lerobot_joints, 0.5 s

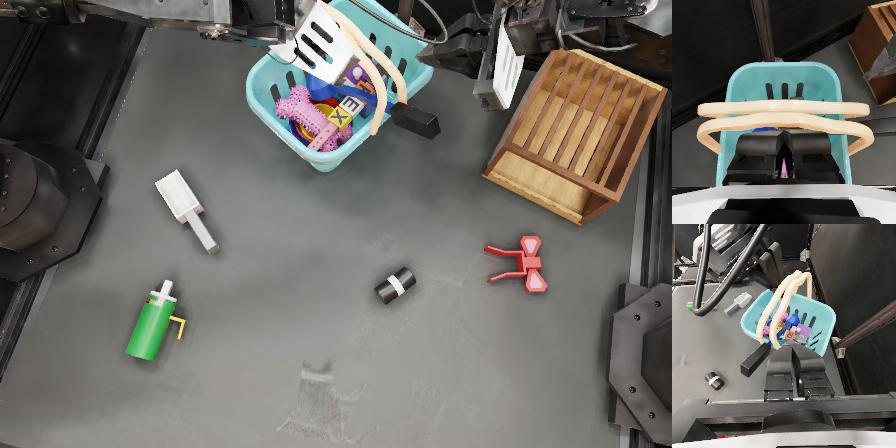R joints -44 2 22 64 38 -86, 252 -43 204, 3 83 -56, 100 -3 0, 0. L joints 21 1 13 29 51 -50, 245 70 201, 50 -30 -81, -52 -85 -1, 0. Camera -115 -29 700, 28 8 -96, 24 -97 -1
{"right_j1.pos": -44.1, "right_j2.pos": 2.2, "right_j3.pos": 22.2, "right_j4.pos": 64.4, "right_j5.pos": 37.6, "right_j6.pos": -86.2, "right_grip.pos": 0, "left_j1.pos": 21.4, "left_j2.pos": 1.3, "left_j3.pos": 12.7, "left_j4.pos": 29.3, "left_j5.pos": 50.7, "left_j6.pos": -49.9, "left_grip.pos": 0}

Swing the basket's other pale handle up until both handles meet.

{"right_j1.pos": -44.1, "right_j2.pos": 2.2, "right_j3.pos": 22.2, "right_j4.pos": 64.4, "right_j5.pos": 37.6, "right_j6.pos": -86.2, "right_grip.pos": 0, "left_j1.pos": 20.8, "left_j2.pos": -0.3, "left_j3.pos": 13.1, "left_j4.pos": 29.7, "left_j5.pos": 51.3, "left_j6.pos": -50.4, "left_grip.pos": 0}
